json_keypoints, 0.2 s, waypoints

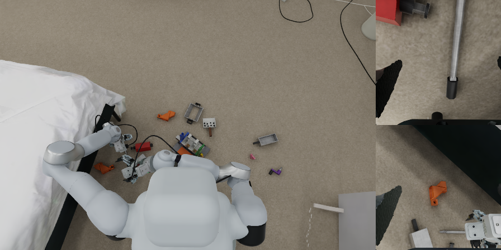R 207 332 349, -7 82 -56, 85 34 39, 100. L 433 411 66, 11 5 -99, -42 91 0, 101. Camera 43 -14 1495, 34 0 -94, 1 -100 0
{"right": {"points": [214.5, 232.7, 416.6, 155.3, 311.2, 325.3, 257.9, 351.9, 372.7]}, "left": {"points": [420.3, 405.0, 185.2, 407.5, 465.9, 66.3, 458.5, 356.7, 65.9]}}

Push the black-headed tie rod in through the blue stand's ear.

{"right": {"points": [214.2, 232.8, 416.4, 154.7, 311.1, 324.8, 258.0, 352.1, 372.7]}, "left": {"points": [420.1, 407.0, 182.0, 418.2, 450.1, 63.1, 451.8, 378.1, 63.1]}}
